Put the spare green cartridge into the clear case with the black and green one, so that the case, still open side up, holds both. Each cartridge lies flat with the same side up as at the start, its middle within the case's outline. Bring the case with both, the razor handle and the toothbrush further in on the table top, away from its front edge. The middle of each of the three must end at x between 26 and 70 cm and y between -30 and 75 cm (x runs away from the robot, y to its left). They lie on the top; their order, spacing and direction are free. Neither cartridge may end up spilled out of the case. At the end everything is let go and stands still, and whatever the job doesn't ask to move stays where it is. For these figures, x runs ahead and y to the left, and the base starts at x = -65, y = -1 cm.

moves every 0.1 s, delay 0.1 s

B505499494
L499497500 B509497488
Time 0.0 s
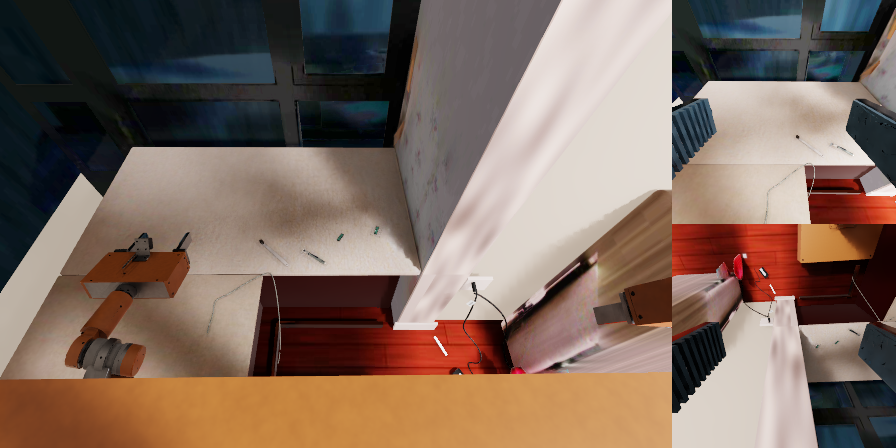C553 R609617291497597523400496504088e665598291 L405656354499535593600500500088e404652211 E500554

L499497500 B514496484
L500498500 B516494481
B517494480
B517494480
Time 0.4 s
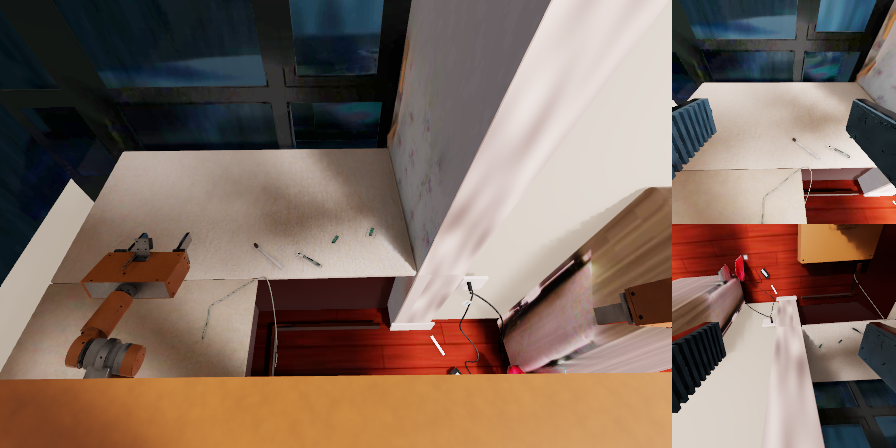C554 R606613290497597523400496504088e661594289 L403652354500535593600501500088e401648209 E500554

B517494480
B518494480
B518494480
B518494480
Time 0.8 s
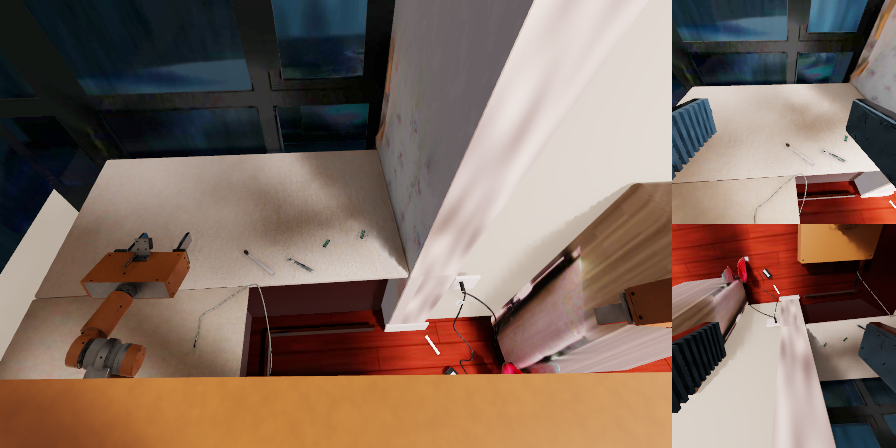C554 R605611297497597523400496504088e661592297 L402650360499535594600501500088e401646215 E500554

B517494480
B517494480
B517494480
B517494479
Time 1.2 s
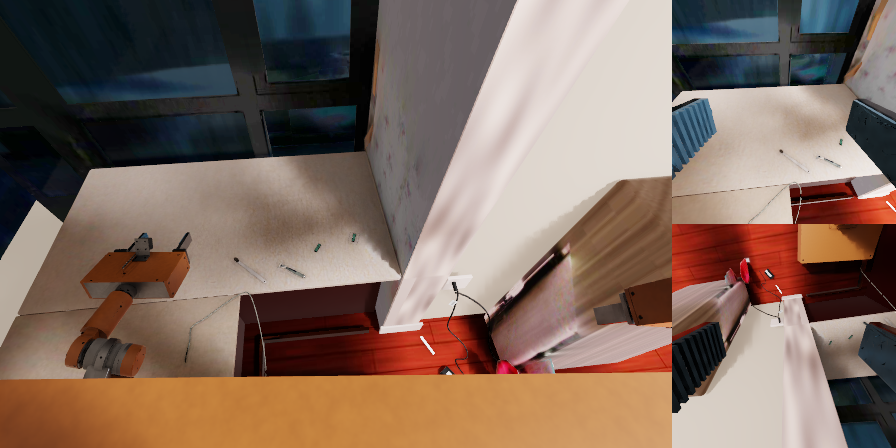C554 R608611290497597523400496504088e664593289 L406651354500535594600501500088e404647210 E500554

B517494479
B517494479
B518494480
B518494480
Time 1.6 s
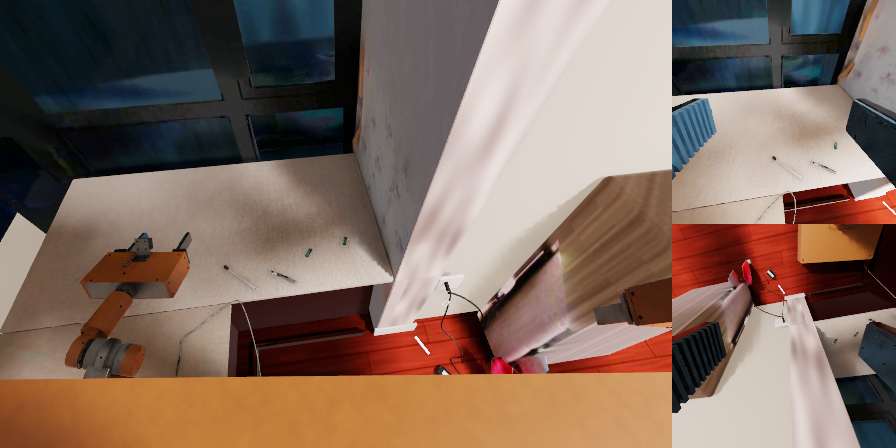C554 R607607290497597523400496505088e662588289 L404646355500535594600501499088e402643210 E500554

B518494480
B517494480
B517494480
B517494480
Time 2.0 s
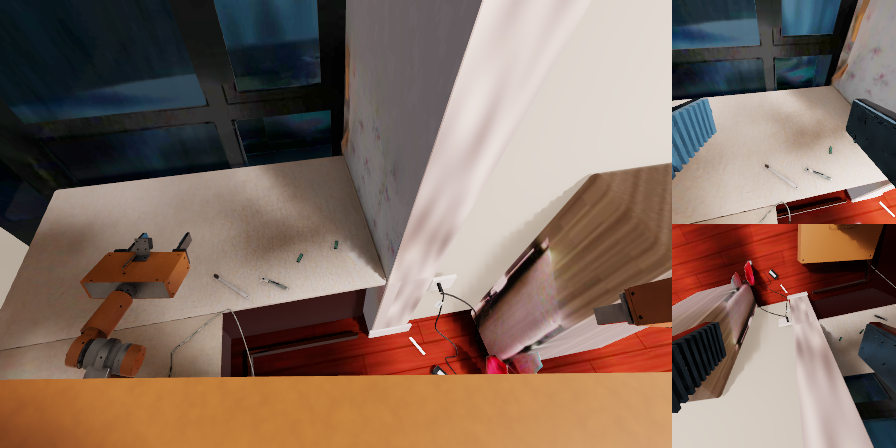C554 R605614291497597523400496504088e661595291 L402653353499535594600501501088e401649209 E500554

B517494480
B518494479
B518494479
B518494479
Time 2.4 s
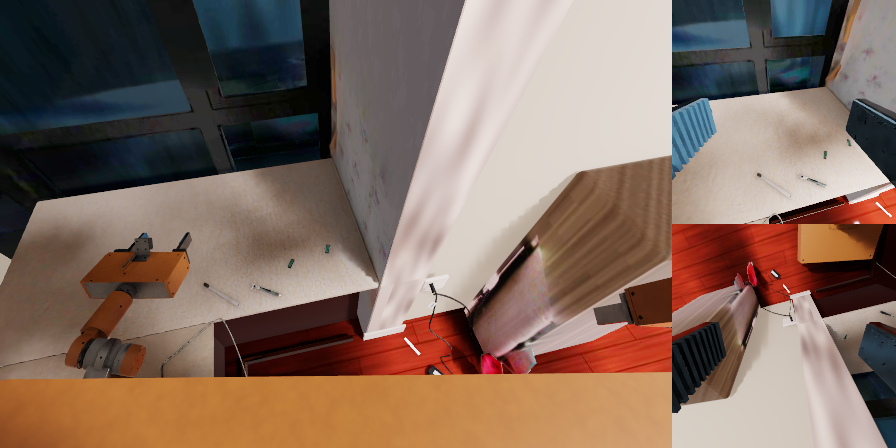C553 R606612289497597523400496506088e662593288 L404651356501535594600501499088e401648211 E500554

B518494480
B517494480
B517494480
B517494480
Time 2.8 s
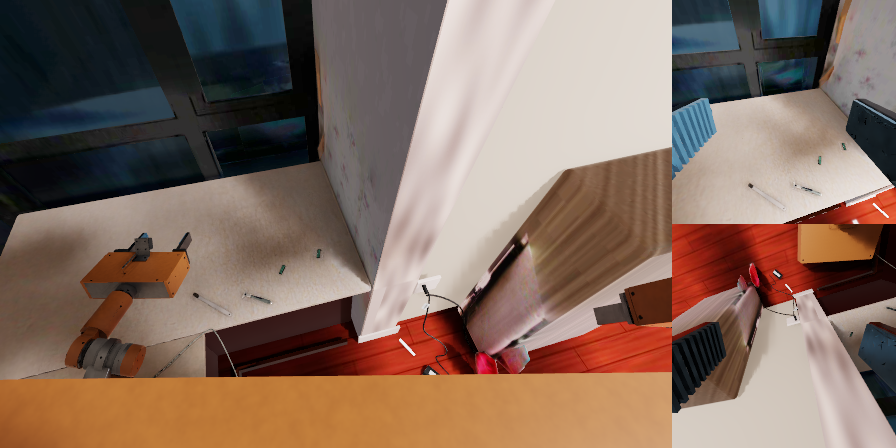C554 R608614291497597523400496505088e663595290 L405653356500535594600501500088e403649211 E500554

B517494480
B517494479
B518494479
B518494479
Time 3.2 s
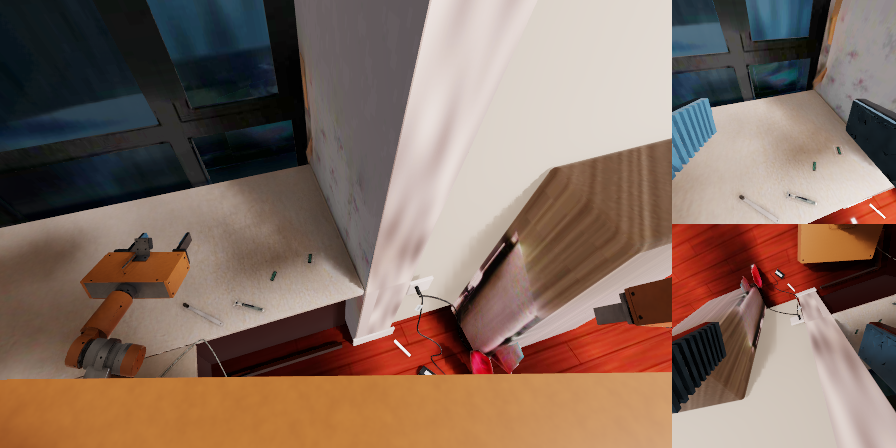C554 R608612290497597523400496505088e663594289 L405652355500535594600501499088e403648210 E500554

B518494480
B518494480
B517494480
B517494480
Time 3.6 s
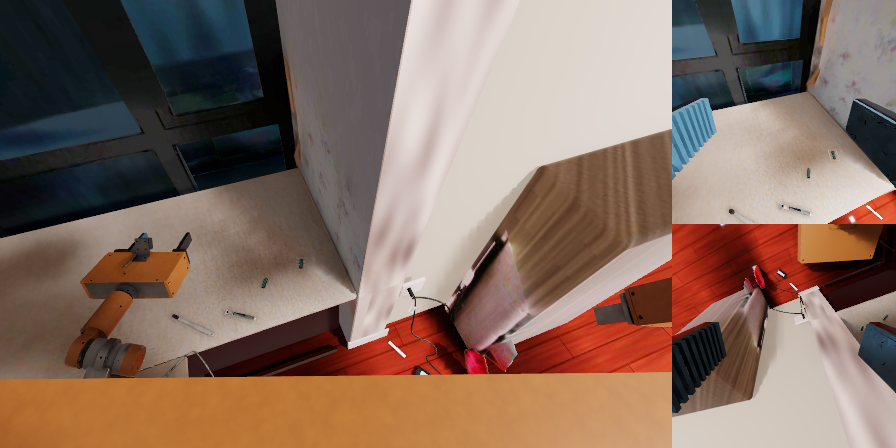C554 R608614291497597523400496504088e664595291 L405653354500535594600501500088e404649210 E500554

B517494479
B517494480
B518494480
B518494480
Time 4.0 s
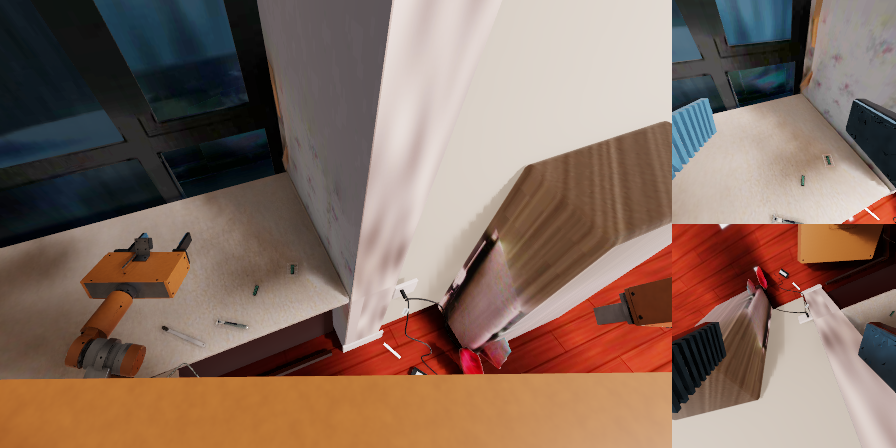C553 R609615297497597523400496504088e665596296 L407654361500535594600501500088e405650216 E500554

B518494480
B517494479
B517494479
B517495479
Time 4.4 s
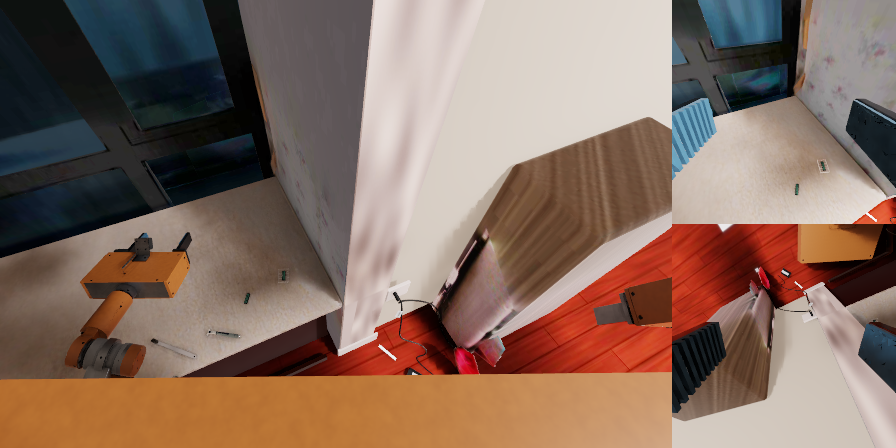C553 R609615293497597523400496503088e665596293 L405654354498535594600501501088e406650209 E500554

B517495480
B518495480
B518494480
B518494480
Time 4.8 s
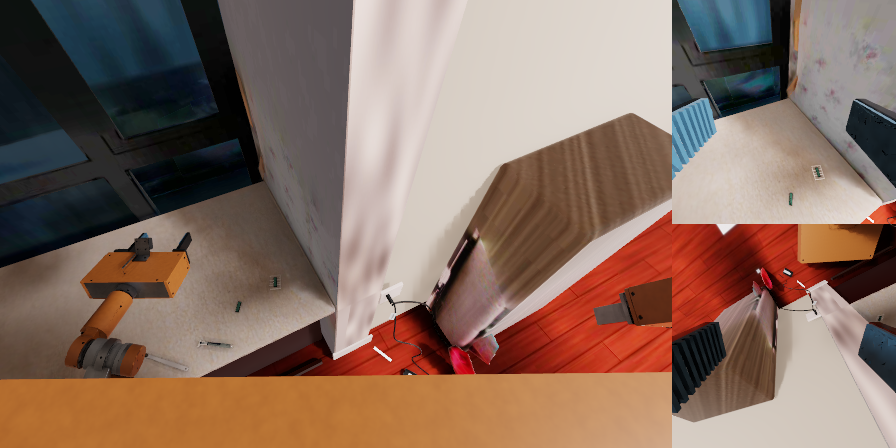C554 R608612290497597523400496505088e663593289 L405651355501535594600501499088e402647210 E500554

B513496485
B508498491
hold
hold
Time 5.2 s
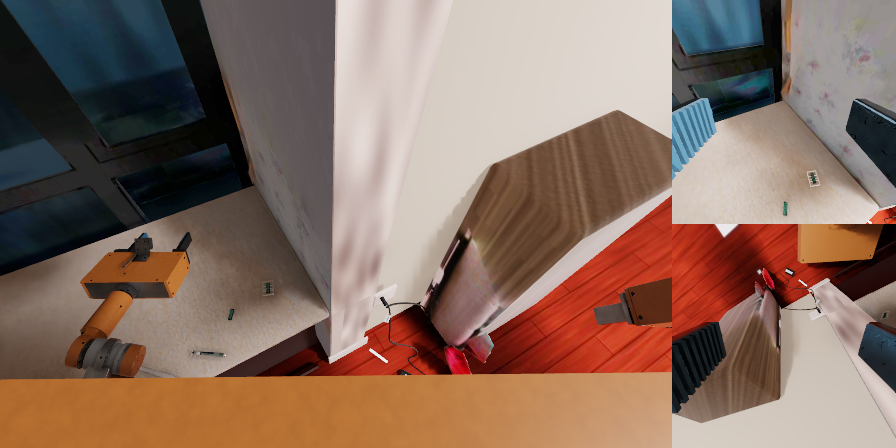C553 R605611293497597523400496503088e660592293 L401650354498535594600501501088e402647209 E500554

hold
hold
R496501500498500501500e500502499
R485505501494498505500e499507496
R472511504489497509500e499515490
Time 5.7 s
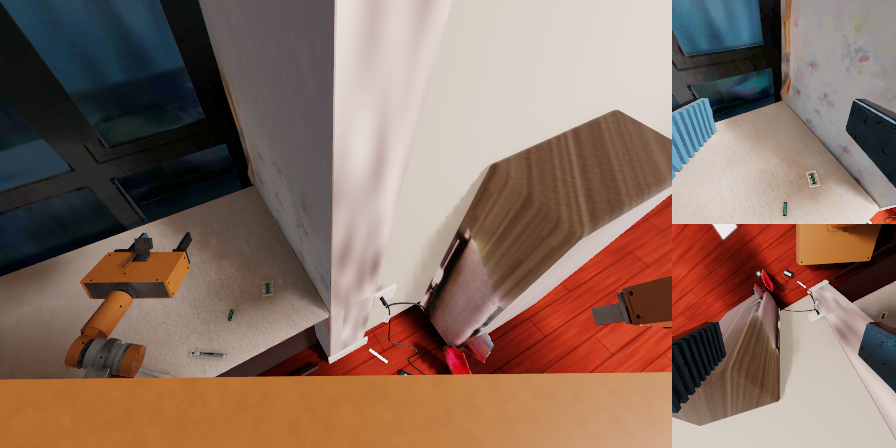C553 R602612294493598520400492501088e660595292 L401650354498535594600501502088e402647209 E500554

R463519509484498512500e499520487
R460530516482500513500e498524482
R463547524483502511500e498526478
R472568529485503508500e498527474
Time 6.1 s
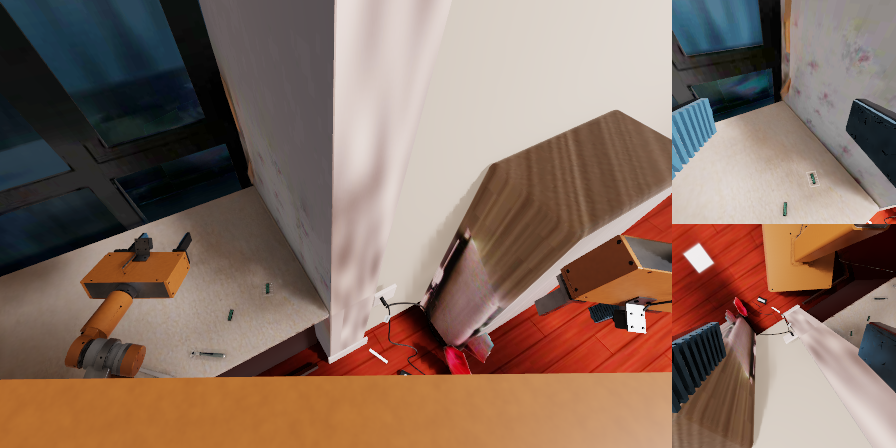C553 R583630304473596494404473506088e660605283 L401650354498535594600501502088e402647209 E500554

R486592526487504503500e499526470
R503613515489503496500e499524469
R522625499491500491500e499521469
R537625481493496488500e500518469
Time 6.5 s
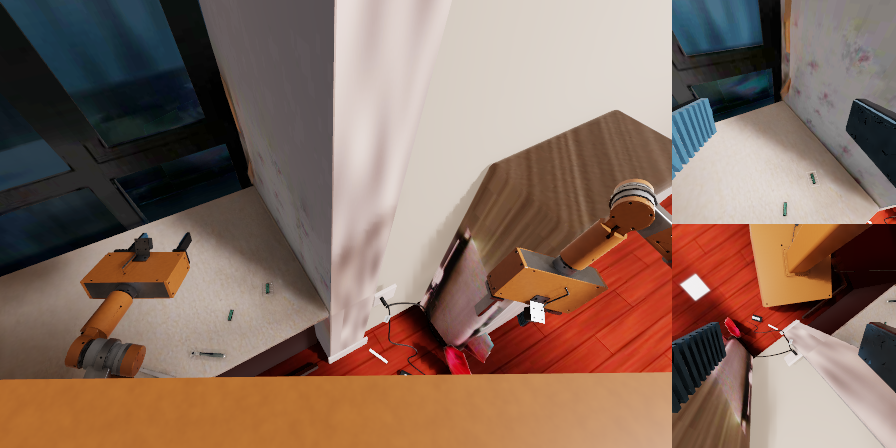C553 R584672311477596484403478511088e659613273 L401650354498535594600501502088e402647209 E500554

R547613467495492486500e500514471
R548593461496490487500e500510476
R541567464496492490500e500507482
R525537476497495494500e500504489
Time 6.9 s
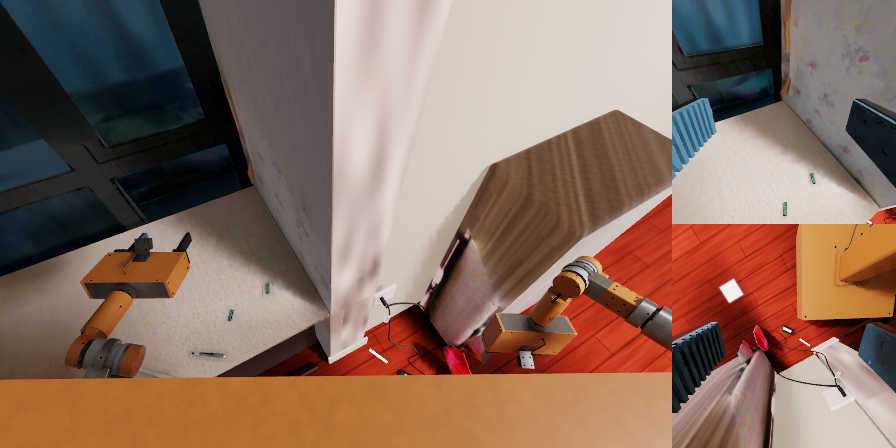C553 R605714297498597477400498499088e660618263 L401650354498535594600501502088e402647209 E500554

R509512490499498498500e500501496
R501501498
hold
hold
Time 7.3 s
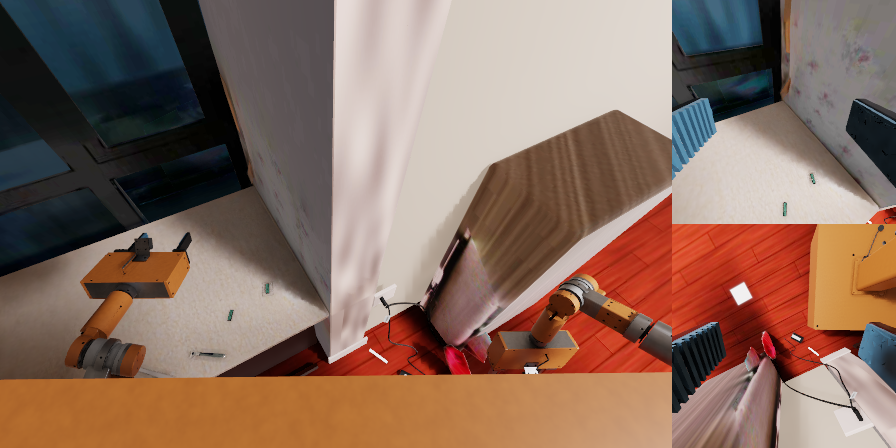C553 R607717294501597476400500497088e660619261 L401651354498535593600500502088e401647209 E500554

hold
L500505501499500499500e498500501
L502518503496500497500e496501504
L504535504492500494500e493501508
L505551505489500492500e488501511
L503564504486499490500e485501515
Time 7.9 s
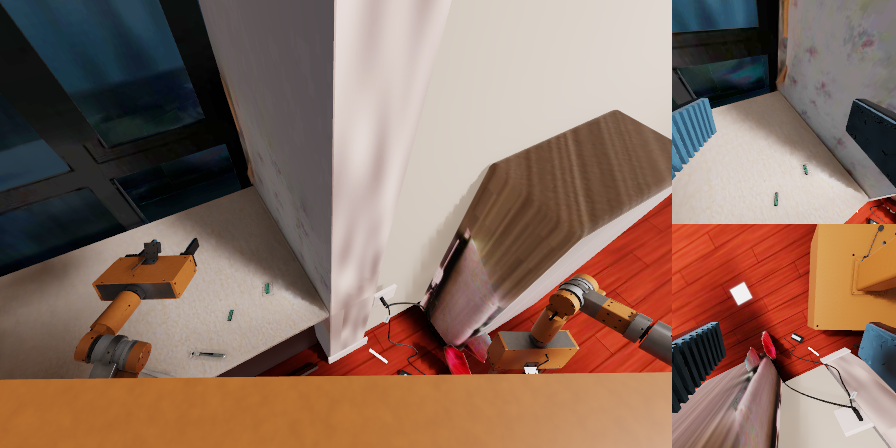C553 R607717294500597476400500497088e660619261 L403669355503548588599489502088e397647213 E500554

L498575500483497489500e483501518
L491583495480494488500e480501521
L484587489478491488500e478500523
L475588483477488488500e477498525
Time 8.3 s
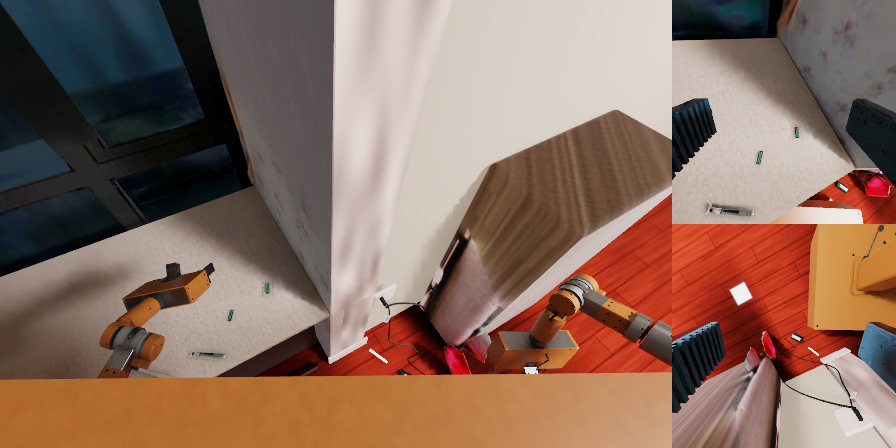C553 R607717294500597476400500497088e660619261 L399707351506572569594473520088e389647222 E500554

L465586476476484488500e476497526
L456579469476481490500e476496526
L450571464476479491500e476494526
L445562460477476493500e476493526
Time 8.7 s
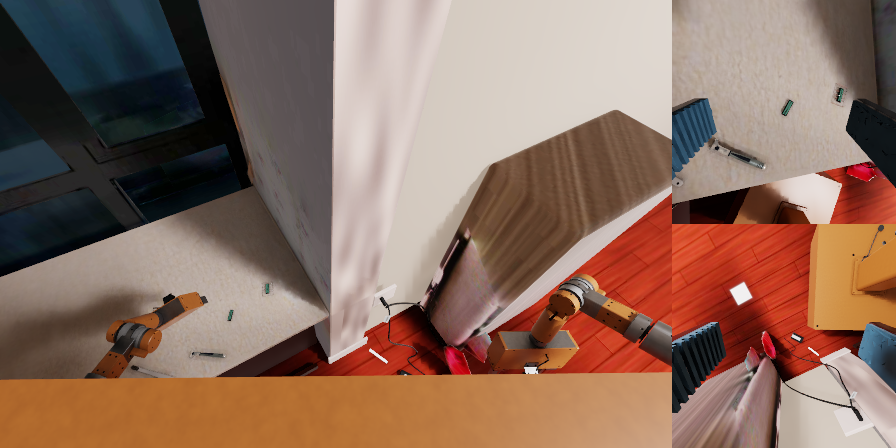C553 R607717294500597476400500497088e660619261 L380741335503592539576473558088e379645232 E500554

L442550459480475495500e477492524
L444540458482475495500e479491522
L447530458483474497500e481491521
L451521462486476498500e483491519
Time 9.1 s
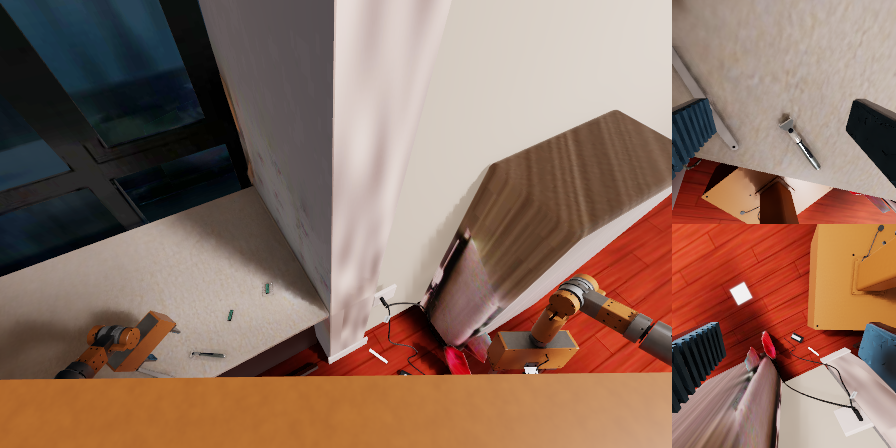C553 R607717294500597476400500497088e660619261 L359757318500599515549487586088e371642240 E500554

L458514467489479499500e485492516
L467508473491482500500e488493513
L477505482494487499500e492494510
L487502490496493499500e496497507
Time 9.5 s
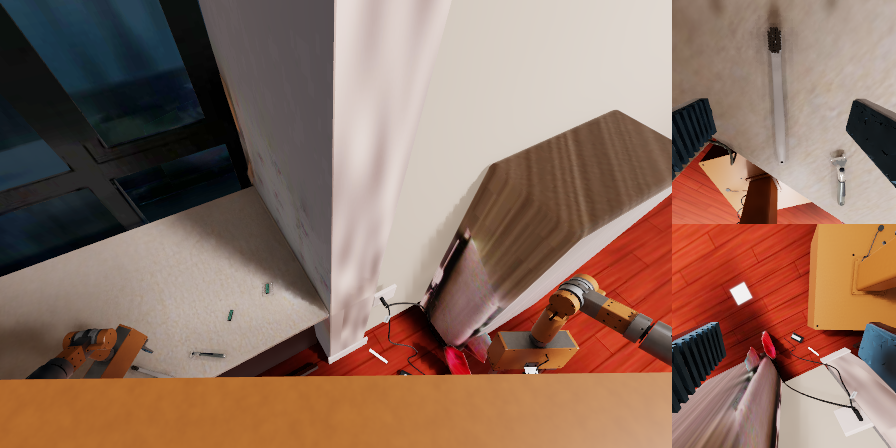C553 R607717294500597476400500497088e660619261 L345762305500600500523500597088e365639246 E500554

L495500497e498499503
hold
hold
hold
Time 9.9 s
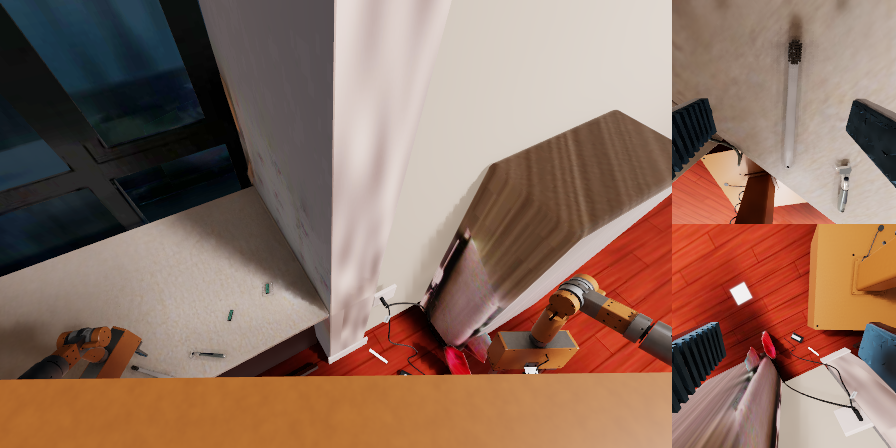C553 R607717294500597476400500497088e660619261 L344761305500600499521501598088e365639249 E500554

hold
L508510500e503501505
L523529499500502499500e508501520
L526537498500503500500e512500531
L515526499500503501500e510500526
L504509501e504499512
